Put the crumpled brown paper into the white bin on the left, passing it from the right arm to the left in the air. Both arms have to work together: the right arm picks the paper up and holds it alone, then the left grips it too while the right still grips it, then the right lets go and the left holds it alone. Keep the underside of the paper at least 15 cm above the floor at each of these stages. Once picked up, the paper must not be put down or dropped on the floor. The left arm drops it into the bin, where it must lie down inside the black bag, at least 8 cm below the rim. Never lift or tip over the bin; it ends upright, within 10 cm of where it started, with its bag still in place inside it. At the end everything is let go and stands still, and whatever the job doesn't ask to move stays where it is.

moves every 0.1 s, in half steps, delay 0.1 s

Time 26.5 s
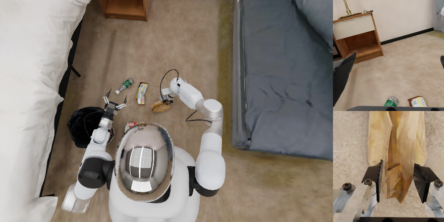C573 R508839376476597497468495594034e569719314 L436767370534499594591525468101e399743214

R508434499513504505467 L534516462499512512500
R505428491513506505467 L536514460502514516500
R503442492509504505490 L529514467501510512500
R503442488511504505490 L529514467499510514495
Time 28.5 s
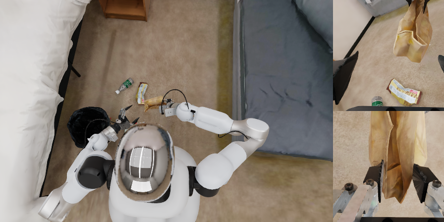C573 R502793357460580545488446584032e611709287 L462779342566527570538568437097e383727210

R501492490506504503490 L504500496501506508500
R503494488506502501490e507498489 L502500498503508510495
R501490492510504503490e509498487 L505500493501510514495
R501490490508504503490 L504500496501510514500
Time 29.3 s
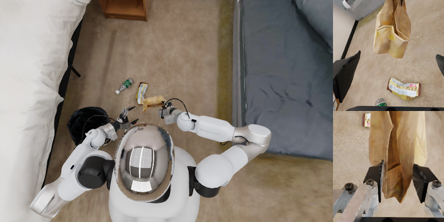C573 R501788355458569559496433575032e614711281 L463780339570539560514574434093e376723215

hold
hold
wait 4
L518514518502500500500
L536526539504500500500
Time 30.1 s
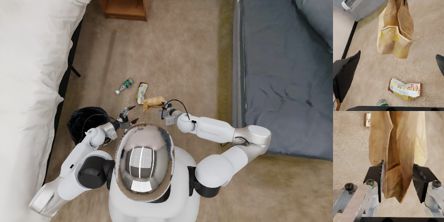C573 R501789354458569559496434575032e614712280 L464780340570540559513575435093e376724217

L541528546504500500500
L527516531
L525512526
L524514524
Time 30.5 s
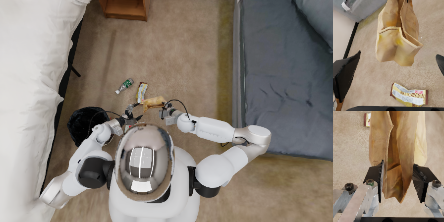C573 R501789354458569559497434575032e614711280 L471785347570539560513576436093e380733223

L524512522
L520510518
L515510515
L513508511
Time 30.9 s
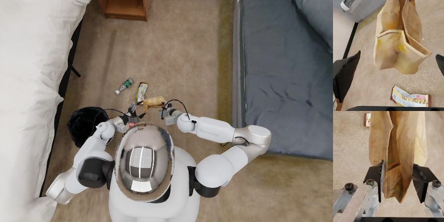C573 R501789354458569559497434575032e614711280 L475787351570538560513576436093e383738227

L511508511
L511506509
L509506509
L509506509
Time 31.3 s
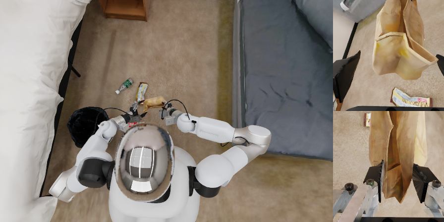C573 R501789354458569559497434575032e614711280 L477788353570538560513576436093e384740229

L507506505502500500460
L502502502502500500460
L500502500500500498460
L500502500500500500460
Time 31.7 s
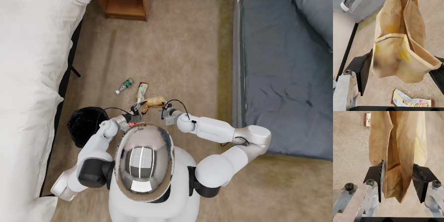C573 R501789354458569559497434575032e614711280 L478789354570538560513577437062e385741229

L500502500500500500460
L500502500500500500460
L500502500498500500460
L500502500498500500460
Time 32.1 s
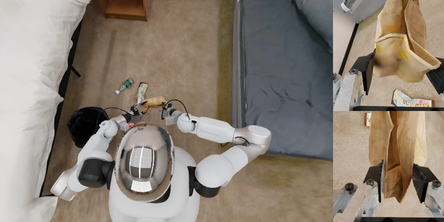C573 R501789354459569559497434575032e614711280 L478789354570538560513577437057e385741229

hold
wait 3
R500498500500498500540
R500496498500498500540
R506494495498500500536
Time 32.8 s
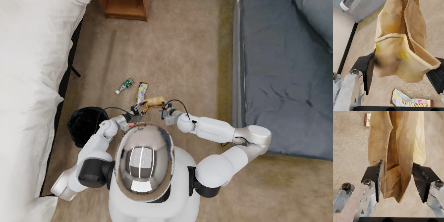C573 R501788354458569559496433574045e615711280 L478789354570538560513576436057e385741230

R511494491498502500517
R520482480498502500505
R527470467
R533464465 L472490497498492496490
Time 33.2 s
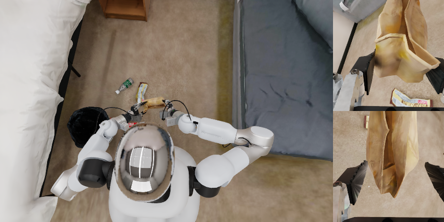C573 R502785352457568559497433574072e617709277 L478789354570538560513576436056e385741229

R535464470 L443482494491486493490
R530472477 L439484494491486495490
R528472479 L439482496493486495490
R530468477 L433480493491484491490
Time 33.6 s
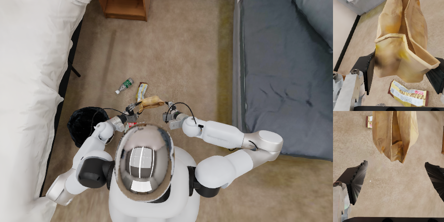C573 R507777346457568559497433575072e622703271 L469786353567538564522572434056e382736224

R526474483 L443484496491488495490
R525476486 L443486494492488497490
R524472482 L435480492491486493490
R519478486 L447486493494490497490
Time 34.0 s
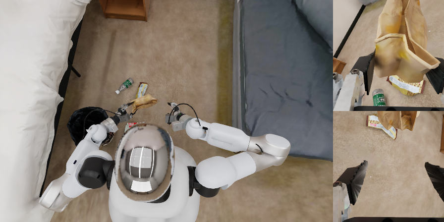C573 R510771342457569559497434575072e625699267 L457782352563538567533566432056e380730219

R517482490 L447486493494488497490
R517480490 L437480494489486493490
R513486493 L451486495492490497490
R510496497 L449486495494488497490
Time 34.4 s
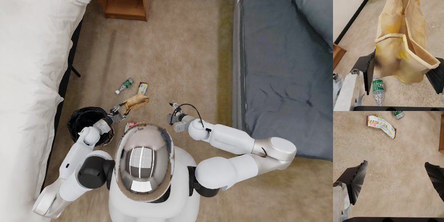C573 R513767340457568559497433575072e627695263 L446779350559540570541560431056e378725213

R506504497 L441482490491486491490
R504504498 L451488495494490497490
R504504498 L451486493494488497490
R504502500 L441480488489484491490
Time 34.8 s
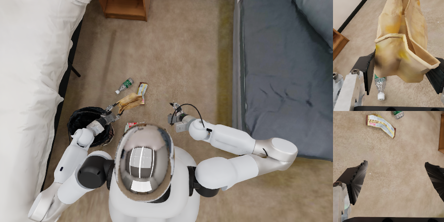C573 R513766340458569559497434575072e627694262 L437777349555541573550554432056e378720209

L453488491493488495490
L451486491494488497490
L440482486489484491490
L451486491493488495490
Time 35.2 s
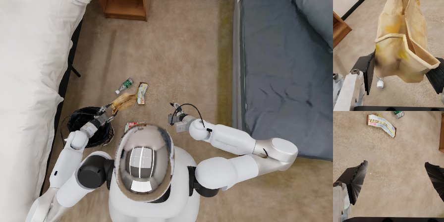C573 R514766340458569559497434575072e627694262 L426774347550543575559546434056e379716204

L450488487491488495490
L440486480487482491490
L448486485491486495490
L452488479493488495490
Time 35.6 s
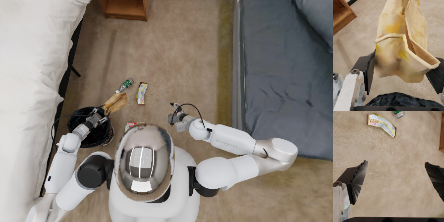C573 R514766340458569559497434575072e627694262 L416771344545546577568538438056e381712199

L441486474489484493490
L446490477491486495490
L449486473491486495490
L442488463489484491490
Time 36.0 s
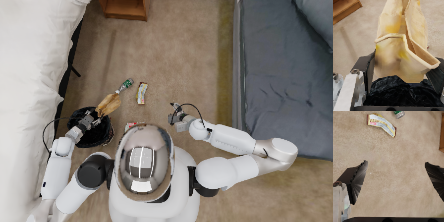C573 R514766340458569559497434575072e627694262 L406769339540549578576530442056e384708193

L442490465491484493490
L442494461489484495490
L443494453487482491490
L441492454487482491490
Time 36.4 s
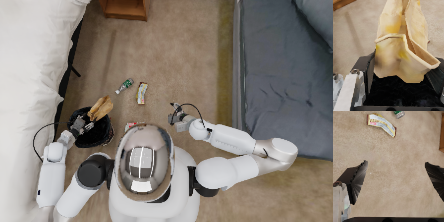C573 R514766340458569559497434575072e627694262 L395767332534552578584521449056e388704187

L443496451487480491490
L445500447487478491490
L453502452487482491490
L455506452487482491490
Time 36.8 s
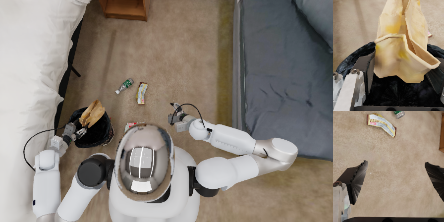C573 R514766340458569559497434575072e627694262 L385767322527557577591510460056e394699181

L451512449487478491490
L464512463491484493490
L469524469494492497490
L466540465496494496490
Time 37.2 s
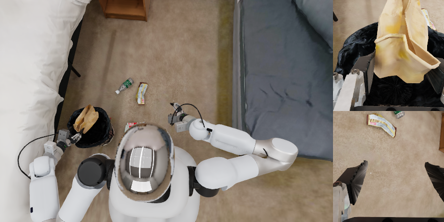C573 R514766340458569559497434575072e627694262 L377769314522562576595502470056e398697178

L471538469496494496490
L486550483
L498564496
L500566498
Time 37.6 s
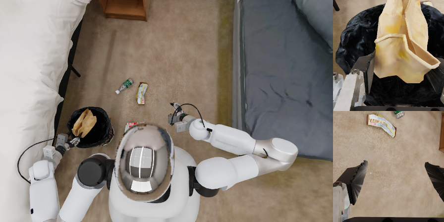C573 R514766340458569559497434575072e627694262 L373779309521563575596501473056e398698178

L500548500
L500534502
L500516502500500500540
L500502502500500500540
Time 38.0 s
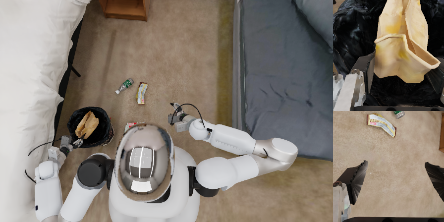C573 R514766340458569559497434575072e627694262 L373788309521563575596500473057e398702180

L500492502500500500540
L500488502500500500524
L497460494500500502510
L495438486
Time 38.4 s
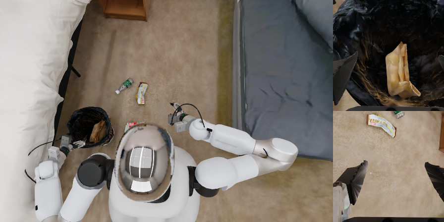C573 R514766340458569559497434575072e627694262 L373786309521563575596500473099e398701180

L492436485
L492448485
L495456486
L497464488
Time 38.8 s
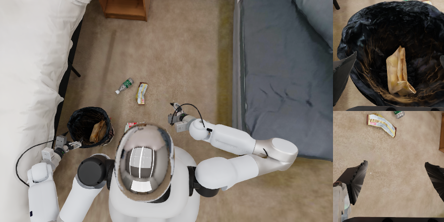C573 R514766340458569559497434575072e627694262 L372775306521563575596500473101e400695177

L497470490
L497476492
L497480494
L498482496
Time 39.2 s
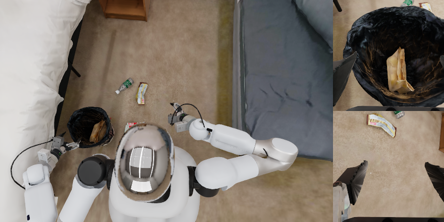C573 R514766340458569559497434575072e627694262 L371770304520563575596500473101e402692175

Re501492508 L498484496
Re501492508 L497484494
L499484494
L500488496
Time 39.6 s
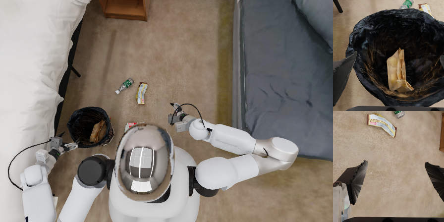C573 R514766340458569559497434575072e627693262 L371767303520563575596501473101e403691174

L500494500
hold
hold
hold
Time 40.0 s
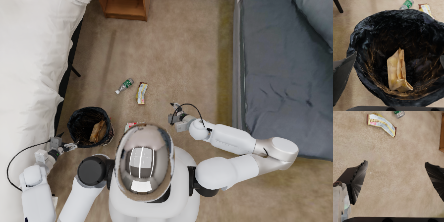C573 R514766340458569559497434575072e627693263 L371766303520563575596501473101e403690174

hold
hold
hold
hold
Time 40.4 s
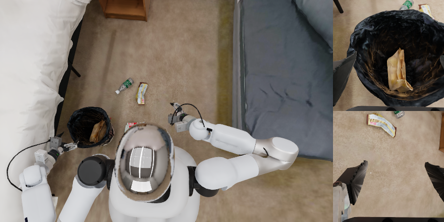C573 R514766340458569559497434575072e627693263 L371766303520563575596501473101e403690174

hold
hold
hold
hold
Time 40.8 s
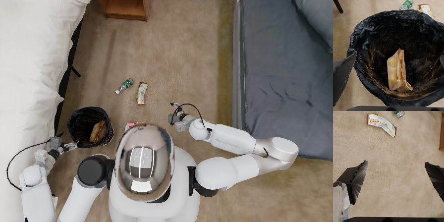C573 R514766340458569559497434575072e627693263 L371766303520563575596501473101e403690174

hold
hold
hold
hold
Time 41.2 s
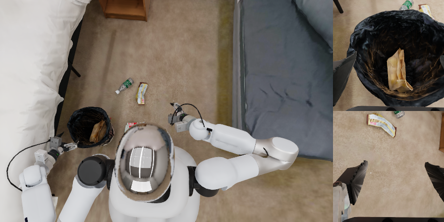C573 R514766340458569559497434575072e627693263 L371766303520563575596501473101e403690174

done
